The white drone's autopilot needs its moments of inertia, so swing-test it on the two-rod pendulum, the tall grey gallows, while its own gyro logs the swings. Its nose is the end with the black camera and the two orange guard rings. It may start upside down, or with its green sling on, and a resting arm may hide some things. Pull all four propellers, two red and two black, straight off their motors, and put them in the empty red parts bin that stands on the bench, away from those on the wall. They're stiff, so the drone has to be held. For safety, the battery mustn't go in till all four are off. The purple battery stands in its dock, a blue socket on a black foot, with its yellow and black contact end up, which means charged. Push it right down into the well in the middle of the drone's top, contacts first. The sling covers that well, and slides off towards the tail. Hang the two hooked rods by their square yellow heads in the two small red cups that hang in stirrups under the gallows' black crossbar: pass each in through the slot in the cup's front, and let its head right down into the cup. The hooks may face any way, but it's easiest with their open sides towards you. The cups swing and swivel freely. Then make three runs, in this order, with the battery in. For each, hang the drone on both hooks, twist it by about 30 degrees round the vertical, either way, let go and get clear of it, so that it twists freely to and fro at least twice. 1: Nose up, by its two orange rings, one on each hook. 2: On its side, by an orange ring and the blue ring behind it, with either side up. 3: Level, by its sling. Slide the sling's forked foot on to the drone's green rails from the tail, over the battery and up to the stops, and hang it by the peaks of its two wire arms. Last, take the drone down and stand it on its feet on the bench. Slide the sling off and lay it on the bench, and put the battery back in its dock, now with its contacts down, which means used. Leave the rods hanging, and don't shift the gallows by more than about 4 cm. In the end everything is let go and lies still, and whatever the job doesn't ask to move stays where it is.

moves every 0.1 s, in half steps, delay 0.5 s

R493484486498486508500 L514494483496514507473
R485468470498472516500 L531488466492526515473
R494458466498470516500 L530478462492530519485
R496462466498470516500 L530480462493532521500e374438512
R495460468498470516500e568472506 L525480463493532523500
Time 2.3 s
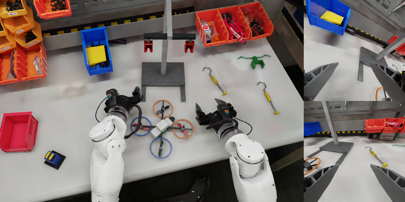C562 R553721367472538588596504529080e592725233 L475715376511549586590458512079e461721247

R497464469498470516500e572468509 L526482461493530523500
R495464468498468516500 L527478463493530521500e407412519
R495466468496470518500 L528478461491532521500e411398522
R493464468498470518500 L523478462493532523500
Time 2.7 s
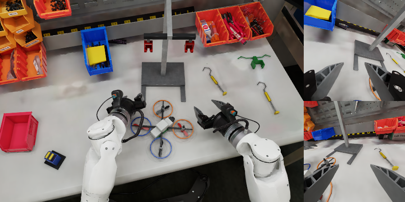C562 R548714361451535580587515547080e599722233 L482713369522556580594466497053e449716248

R491462467498468518500e559462520 L525478465493532521500
R493464470498470516500e562456525 L527478463493530521500
R493468468496470516500 L522478466493530521500
R489466467496468518500 L526484467493532521500e468366521
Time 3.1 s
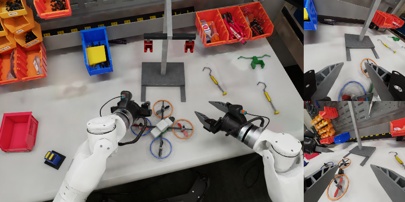C562 R545706353429528565570527566080e611717235 L489710360532564570595478477053e430701251

R489462469498468518500 L519490470493530521500
R487464466498468518500e534466539 L517498473495530521500
R487464466498468518500e532466540 L516504475495530521500
R492484482498482508500 L507504487497516514500
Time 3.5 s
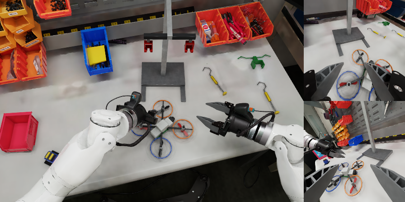C562 R542697345413517545549536580080e621710240 L497707351538573556589488456053e418680256

R493484486498484508500 L506508491497514512500
R491476477497478512500 L512518484495520511500e515448516
R492476480497480512500 L512518484495520513500e519450517
R496488491499490506500 L501508494498510510500
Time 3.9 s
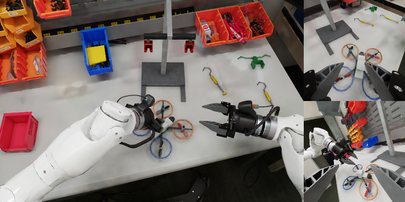C562 R539689337403505523523543588080e627705247 L503707343540581542577495437053e415657260

R496490491499492504500
R495486486501488506500
R496486489501488506500e510484519 Le505462495
R496488491499490506500e509484514 Le508452494
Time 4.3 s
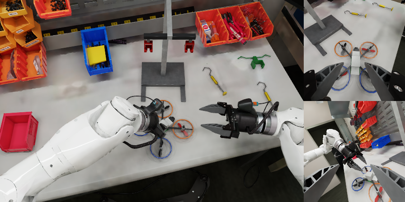C562 R538685333400498509507545589080e629702252 L505710339538586534568498427053e418647262

R496492491499492504500 L495498503
R496490491499492504500
R498490491499492504500
R499494496499494504500 Le508462494
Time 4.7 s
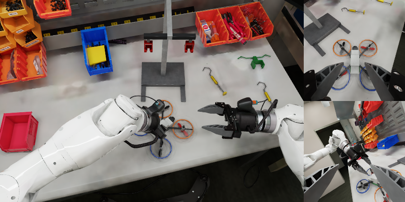C562 R537682330400494501498545589080e629701256 L506711339537587532566499425053e419643264

Le508464494
L493498503
hold
hold
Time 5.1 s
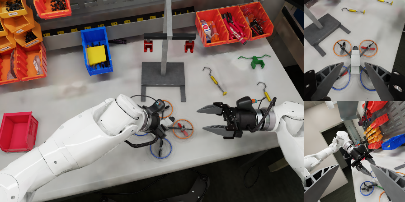C562 R536680328401490495491546588080e630700258 L506711339536587532566500425053e420639263

hold
hold
hold
hold
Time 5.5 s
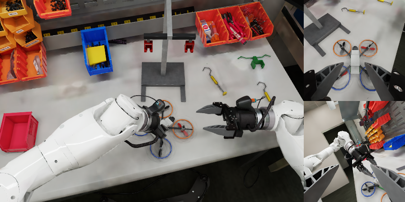C562 R536679328401489493489546588080e630700259 L506711339536587532566500425053e421635263

hold
hold
L507518504
L511534507
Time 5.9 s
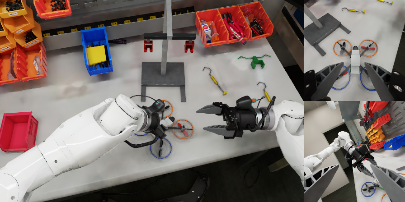C562 R536679328401489493489546588080e630700259 L505711339536587532566500425053e421635263

L509540504
L504526501e511482505
L504520501e512476503
L501516504502500500500
L503518505
